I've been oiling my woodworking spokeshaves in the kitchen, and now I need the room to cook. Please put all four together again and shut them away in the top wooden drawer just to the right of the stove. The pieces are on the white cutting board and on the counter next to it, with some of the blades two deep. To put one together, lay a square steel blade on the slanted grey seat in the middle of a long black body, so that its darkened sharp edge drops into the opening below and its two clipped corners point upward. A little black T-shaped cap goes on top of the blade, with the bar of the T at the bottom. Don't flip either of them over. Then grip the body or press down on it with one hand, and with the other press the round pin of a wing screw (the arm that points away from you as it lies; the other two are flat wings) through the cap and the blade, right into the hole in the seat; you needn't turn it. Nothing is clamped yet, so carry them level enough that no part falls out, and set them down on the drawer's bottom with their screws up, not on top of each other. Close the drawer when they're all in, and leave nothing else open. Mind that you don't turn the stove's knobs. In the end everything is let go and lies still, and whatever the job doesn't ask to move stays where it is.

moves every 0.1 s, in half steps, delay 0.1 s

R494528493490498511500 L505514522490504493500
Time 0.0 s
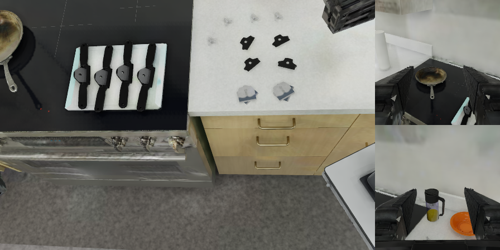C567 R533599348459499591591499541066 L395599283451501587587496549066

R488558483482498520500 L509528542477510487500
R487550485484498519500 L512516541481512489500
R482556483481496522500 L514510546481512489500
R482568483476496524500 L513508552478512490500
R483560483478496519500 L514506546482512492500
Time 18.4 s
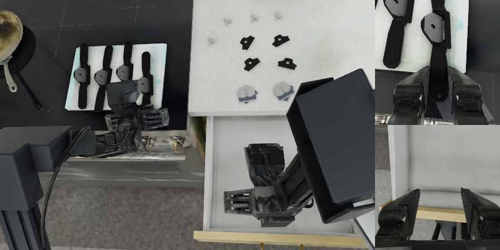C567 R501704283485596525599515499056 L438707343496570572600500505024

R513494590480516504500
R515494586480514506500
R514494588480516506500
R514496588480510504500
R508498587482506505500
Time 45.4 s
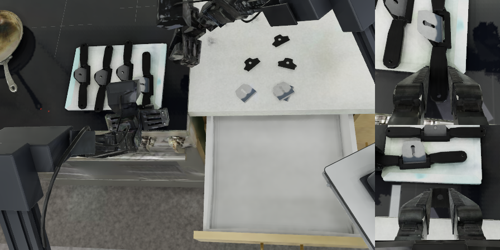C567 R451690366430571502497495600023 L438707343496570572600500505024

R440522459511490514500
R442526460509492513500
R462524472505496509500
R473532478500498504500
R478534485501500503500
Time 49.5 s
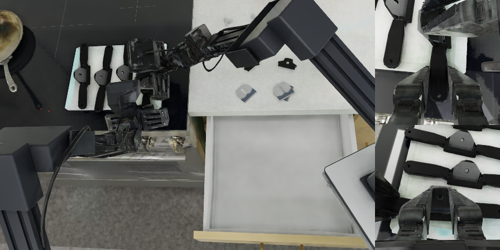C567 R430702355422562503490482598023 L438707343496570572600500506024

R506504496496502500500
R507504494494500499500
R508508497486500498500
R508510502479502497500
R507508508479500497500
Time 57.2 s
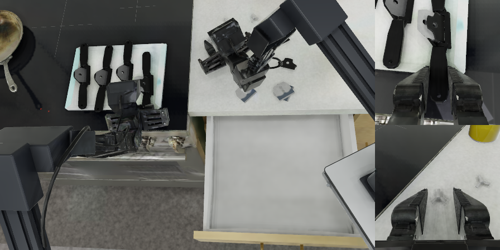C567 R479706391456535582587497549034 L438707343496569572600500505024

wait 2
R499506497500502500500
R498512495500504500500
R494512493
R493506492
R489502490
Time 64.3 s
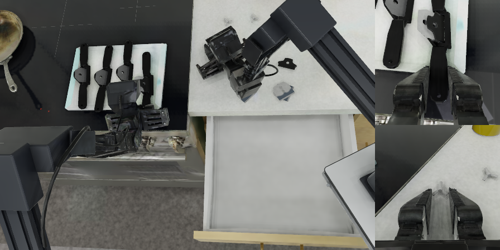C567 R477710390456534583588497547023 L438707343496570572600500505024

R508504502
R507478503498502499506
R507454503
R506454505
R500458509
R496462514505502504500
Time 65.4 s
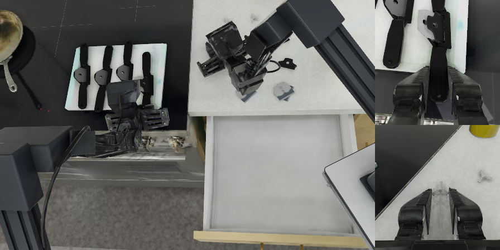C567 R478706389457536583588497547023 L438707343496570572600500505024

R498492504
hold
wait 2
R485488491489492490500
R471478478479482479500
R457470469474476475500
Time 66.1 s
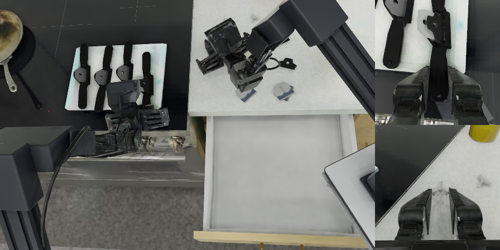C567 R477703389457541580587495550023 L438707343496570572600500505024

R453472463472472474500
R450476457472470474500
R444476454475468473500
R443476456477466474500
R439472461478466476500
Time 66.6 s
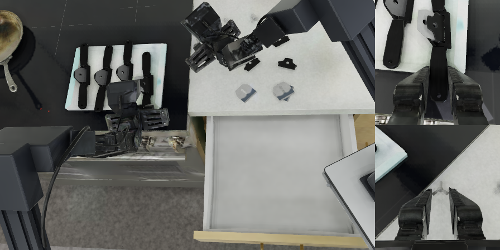C567 R469699381454566559573490568023 L438707343496570572600500505024

R440472463479464479500
R439472465481464480500
R443476467483462479500
R443476467483462479500
R441478466482462481500
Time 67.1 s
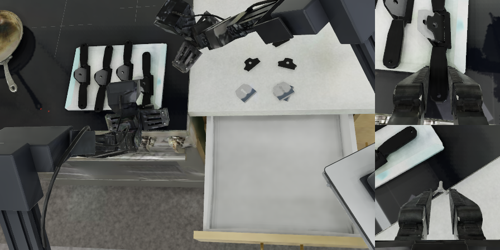C567 R460696373455582535550490586023 L438707343496570572600500505024

R441480466482462483500
R444486465482462481500
R446498459482460481500
R449504459483460479500
R450506461485458480500
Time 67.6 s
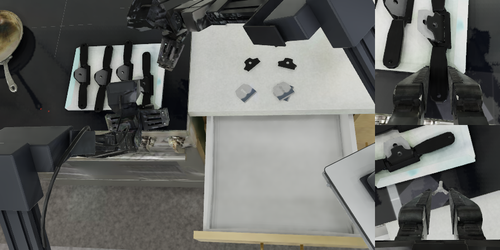C567 R451692367461591512523497597023 L438707343496570572600500505024

R450508461485458480500
R450506461486456483500
R455514464489468486500
R462522469493480492500
R468524474495486496500
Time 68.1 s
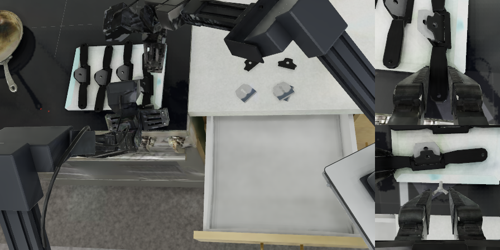C567 R444693361471596495499504600023 L438707343496570572600500505024

R472520480498490499500
R475518482498492499500
R476518480499492497500
R477516483499492497500
R476514480498492499500
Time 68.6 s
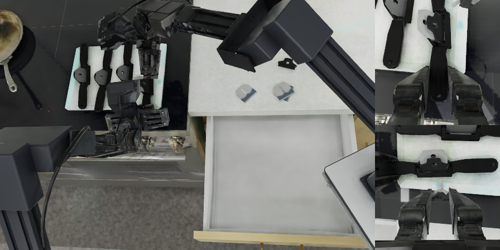C567 R441697359473596493494505600023 L438707343496570572600500505024

R477512483498492499500
R483510485498494499500
R484508486
R485504489
R487504490
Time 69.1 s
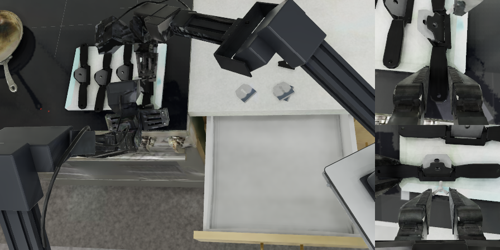C567 R440698358474596492493506600023 L438707343496570572600500505024

R487504490
R487504490
R489504490
R494502495
R497500497
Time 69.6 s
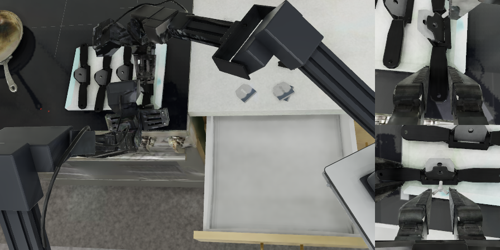C567 R438699357474596492491506599023 L438707343496570572600500505024

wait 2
R497504501
R493512497
R488514497
R489514495
R489512495
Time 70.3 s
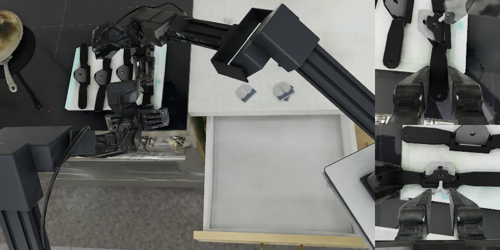C567 R437701356474596491490506599023 L438707343496570572600500505024

R491512496
R494506499
hold
hold
hold
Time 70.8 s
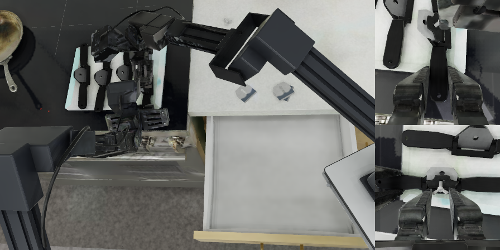C567 R436702356474596491490506599023 L438707343496570572600500505024

hold
hold
hold
R496502498
R496506500
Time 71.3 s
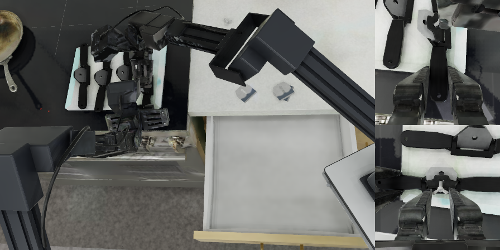C567 R436702356474596492491506599023 L438707343496570572600500505024

R494510499
R493508497
R496506498
hold
hold
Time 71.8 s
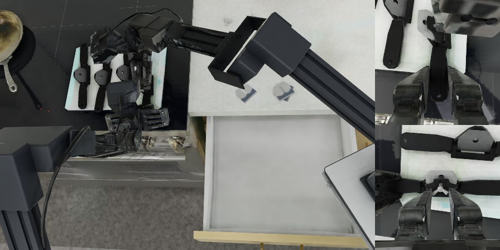C567 R435704356474596492491506599023 L438707343496570572600500505024

hold
R496504500500500500490
R493508501
R491510500
R494512499
R496508500
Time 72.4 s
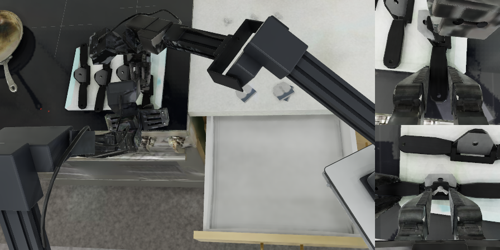C567 R434705356474596492491506599022 L437707343496569572600500506024

R500508500
R501508498 L504502500
R501508498 L504500500
R502508501 L504502500
R501508498 L504500500
R502508501 L504502500
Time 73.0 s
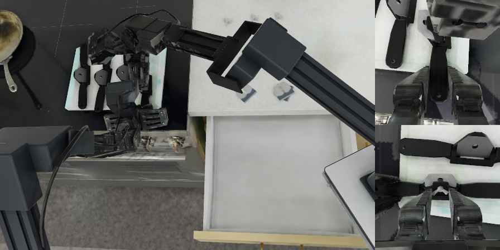C567 R433705356474596491491506599022 L437707343495569572600500506024

R503508499 L504500500
R503508499 L504502500
R503508499 L504500500
R503508499 L504502500
R502506501 L504500500
R502506501 L504502500
R502506501 L504500500
R503500499500500500526 L504500500
R504496500500500500526 L504500500
R504494500498500499518
R503494497 L494502499
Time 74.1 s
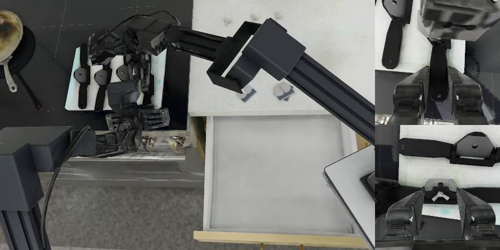C567 R433705356474596492491506599046 L438707343497569572600500505024

R503492499 L492502498
R502492501 L487502499
R525472503498504499510 L487502499
R548454505499506497510 L487502500
R559434510499510497506 L487502499
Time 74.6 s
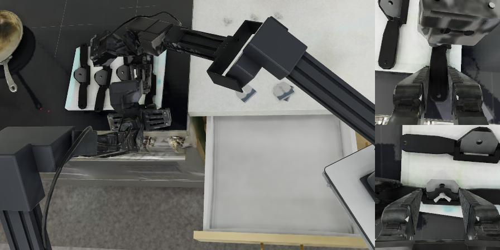C567 R436704354475596491492508599055 L440707343497569572600500504024

R576444513499520493500 L487502499
R585458511498530490500 L492502498
R570472506498526490500
R570478502500526491500 L500502500500500500514
R577480500501530489500 L501502498500500500511
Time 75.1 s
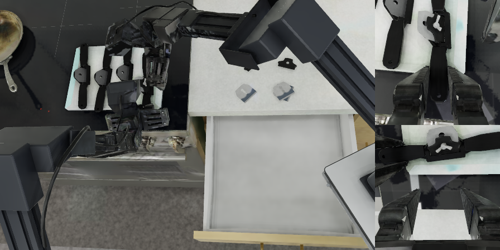C567 R451699354481598492509510599056 L438707343496569572600500505026

R570480502500528491500 L501502498500500500507
R575482504500528491500
R583486501500530491500
R574488501502528492500
R577492500502528492500
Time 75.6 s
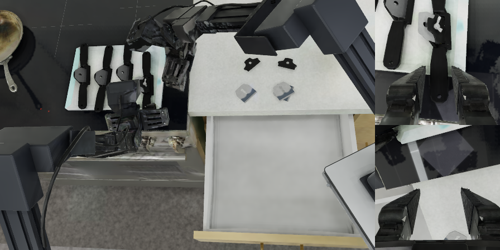C567 R466698352487599495531509594056 L438707343496569572600500506034

R583496497502532492500
R576498498502528492500
R578500499502528492500 L499494502489500495500
R583504497500530491500 L499492502476502491500
R576504498500528491500 L501486507476502489500
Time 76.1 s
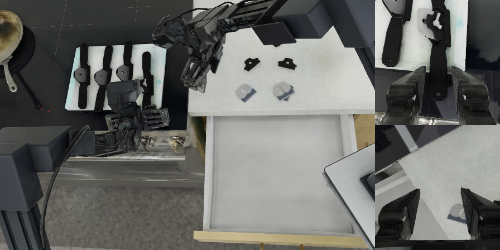C567 R480699350493600497552506585056 L438707343498574567600498505034

R580508498500530491500 L501484507475502493500
R584510495502532492500 L500482509472504494500
R578510494500528491500 L499478513477502494500
R563530496501522494500 L497474516478502499500
R554550494500518496500 L496472518475502502500
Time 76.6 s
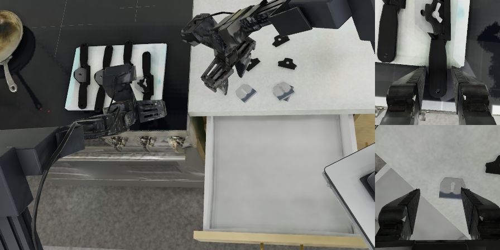C567 R494703349497600498569503572056 L438708342503587549600493506034

R547558493500514496500 L497470521479502503500
R539544492496508494500 L495472520474502508500
R528524493496504494500 L497474516468502512500
R521514492 L502492514475502511500
R519510493 L509512509486504507500
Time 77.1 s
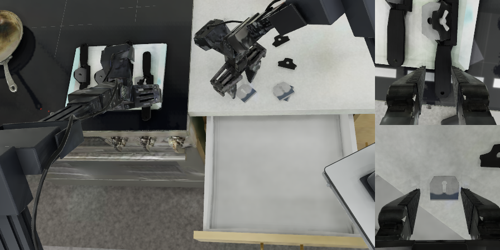C567 R498709349498600499573502569056 L436706344499596528600499508034

R516508494 L510512507494504504500
R516508494 L510510502
R516508494 L509508500
R512504497 L511510496
R508502497 L509510495497502501478
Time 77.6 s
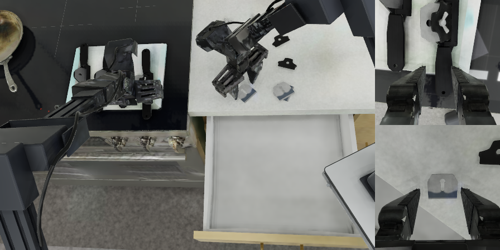C567 R499710349499600498573502568056 L436706345498596527600500507034

R503502497 L510508498498502499478
L502508496497502501487
L495510496
L494508495
L494508495
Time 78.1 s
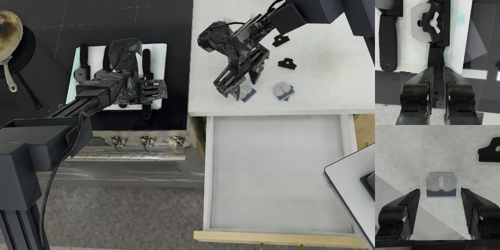C567 R500710349500600498573502568056 L438706345499596527600500506012

L493508497
L494492495
L494478495
L493468497
L494470499
L497464503
L499460506
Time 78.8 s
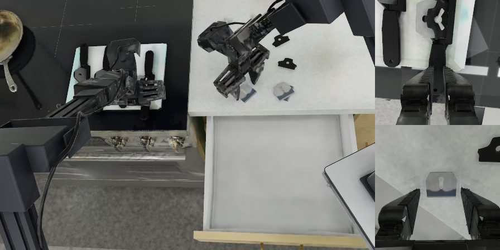C567 R500710349500600498573502568056 L437705344498597524600501506012

L498456508
L498458508
L499460506
L499460506
L501462507
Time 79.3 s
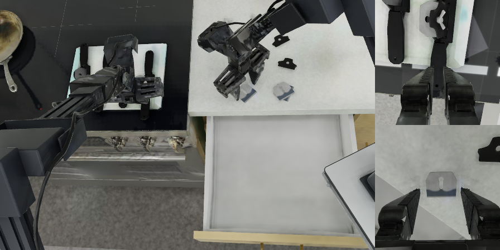C567 R500710349500600498573502568056 L437701344498597524600501506012

L501466507
L501472507
L501474507
L501476507
L501476507
L501476507
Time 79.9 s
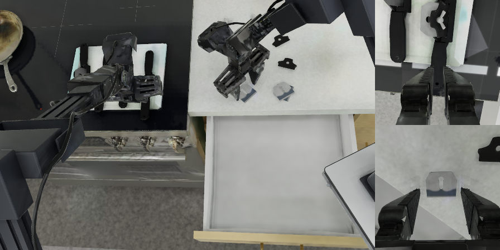C567 R500710349500600498573502568056 L437699344498597524600501506012

L502482505
L501490503
L502496501
hold
hold
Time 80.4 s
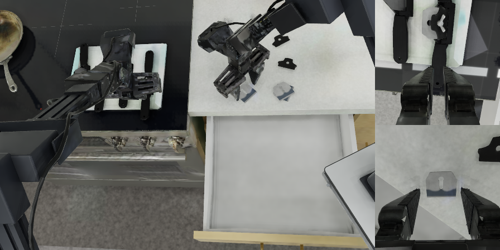C567 R500710348500600498573502568056 L437697345498597525600501506012

hold
R501508503 L503510503503506499529
R497518505501500503500 L502522505503512499529
R497522505 L502532505501512498517
R499520506 L497544501498510499500
R498512508 L496548500
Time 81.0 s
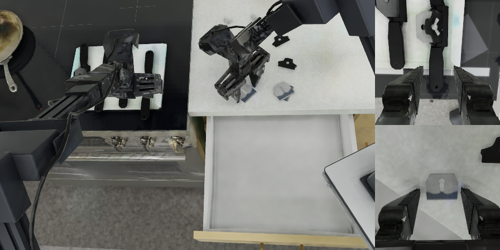C567 R500713348499600498573502568056 L438699345501596527600500497040

R498510508 L494542504
R498508510 L494540504
R498510508 L492542503
R498510508502500501483 L494534504
R498510508502500501483 L492524503
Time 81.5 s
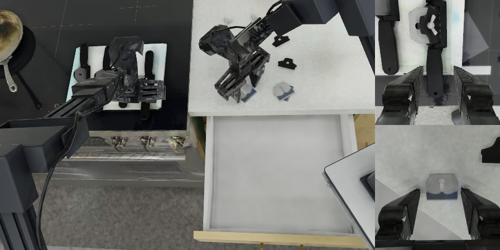C567 R500713348500600498574502568051 L438705345501596527600500496040

R496510505502500501489 L492516503
R490508502 L495516502
R490508502 L495516502
R491510500 L495516502
R490482502499498502506 L493512501
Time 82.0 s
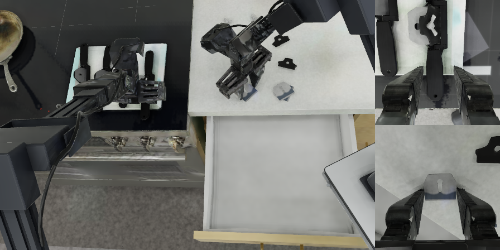C567 R501713349500600498574502567044 L438706345501596527600500496040

R490462502 L496506500
R490460502
R489468506 L499500502500500500472
R492482503 L500500500500500500472
R495488502 L500500500500500500483
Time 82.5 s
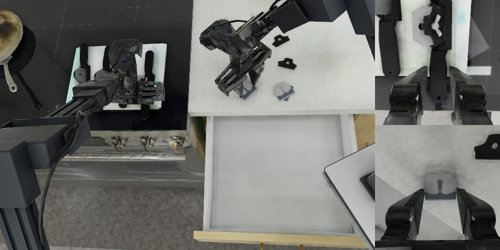C567 R501710349500600497574502567044 L437707346501596527600500497023

R495488502 L501500498500500500489
R495490502 L501500498500500500489
R497494501 L501500498500500500489
L501484498
L501470498
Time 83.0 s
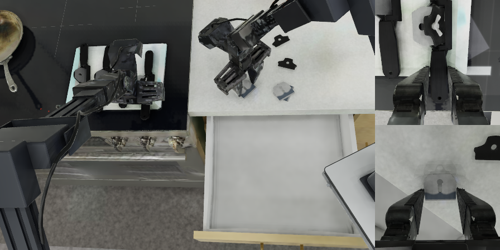C567 R500708349499600498574502567044 L437707346501596527600500497023

L501460498
L502462501
L503456508
L501458507
L504456506
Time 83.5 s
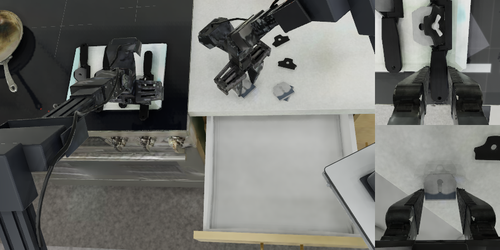C567 R500708349499600498574502568044 L437704345501597525600500497023

L504456506
L502458505
L504458506
L506460507
L505466509
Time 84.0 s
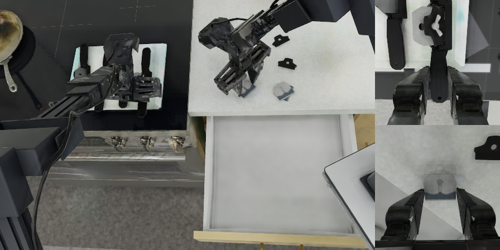C567 R500708349499600498574502568044 L437700345501597525600500498023

L504472506
L504476506
L504474506
L504474506
L504480506
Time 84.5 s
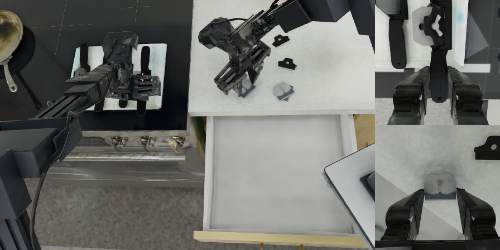C567 R500708349499600498574502568044 L437698345501597526600500498023

L504490502
L504496500
hold
hold
hold
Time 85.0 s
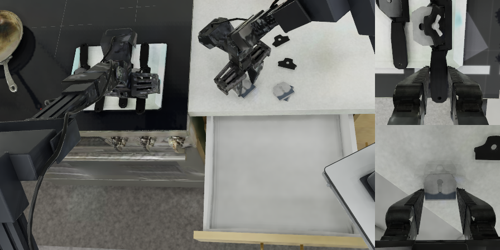C567 R500708349499600498574502568044 L437697345501596527600500498023

hold
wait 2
L512500475500504500490
L525502446500508500490
L536500431500512500490
L529500452500510500490
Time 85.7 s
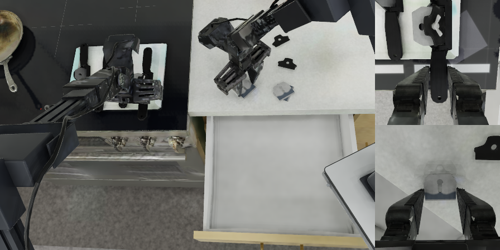C567 R500708349499600498574502568044 L441697338502596527600500494023

L528502449499510502490
L527502437499510502490
L533504425500510500490
L526506448500508500490
L524506447500508500490
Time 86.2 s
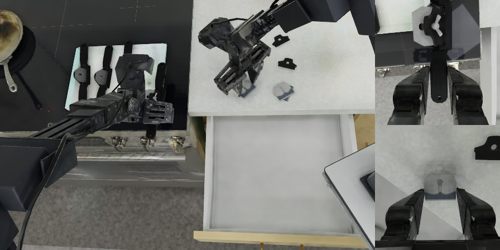C567 R500708349499600498574502568044 L447696326504596527599500486023

L526508435497508501490
L533508425497510501490
L525508446497508501490
L527510446498508499490
L531510437498510499490
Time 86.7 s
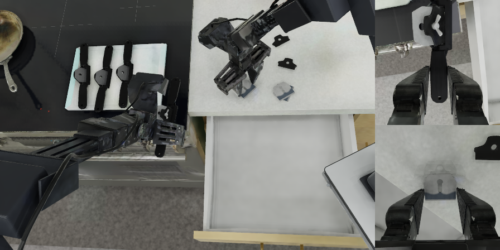C567 R500708349499600498574502568044 L453695315505596527598500480023

L539512426497512501490
L530512445497510501490
L536514451497512501490
L545514450497514501490
L560516442497520501490
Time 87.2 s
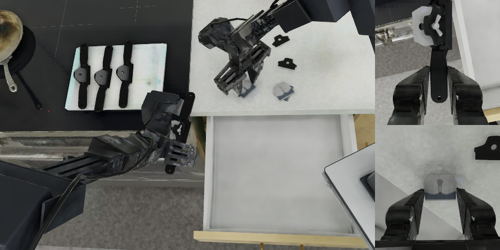C567 R500708349499600498574502568044 L462695304507596527596500472023

L544516457497516503490
L546518466497516503490
L553520472497518503490
L571522467495522502490
L552524473495516502490
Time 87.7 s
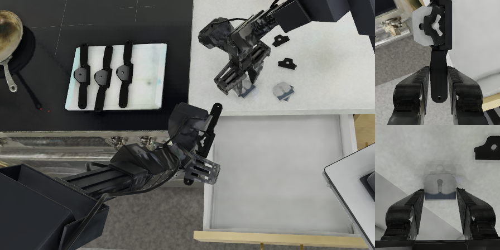C567 R500708349499600498574502568044 L476695297511596527591501459023

L552526478495516502490
L556530480494516504490
L573530476496522505490
L551528480496516505490
L551530480496516505490
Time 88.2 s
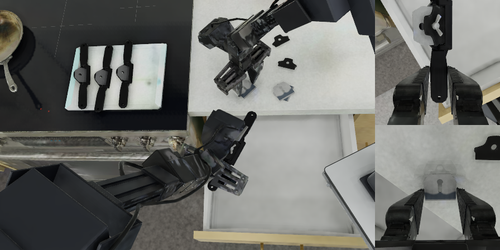C567 R500708349499600498574502568044 L490697293515596525584501446023

L555530481494518504490
L572532478494522504490
L551528480497514503490
L545544483497510503490
L543562487496510505490
